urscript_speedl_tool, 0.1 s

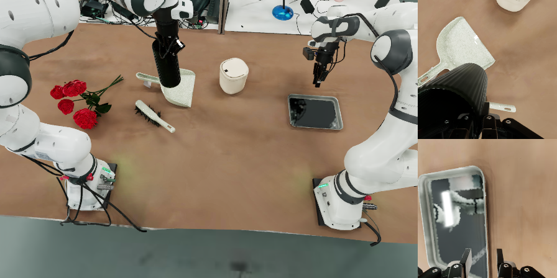R 566 950 800, -1 88 -47, 8 47 88, 37. L -132 674 698, 1 100 -2, 75 -2 -66, 7. Camera 1030, 1 89 45, 100 -1 0

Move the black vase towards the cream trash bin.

speedl(in_tool([-0.002, 0.009, 0.000, -0.01, 0.00, -0.03]), a=5) # right
rq_move(143) # right
speedl(in_tool([0.052, 0.094, 0.053, -0.01, -0.03, 0.04]), a=5) # left
rq_move(255) # left
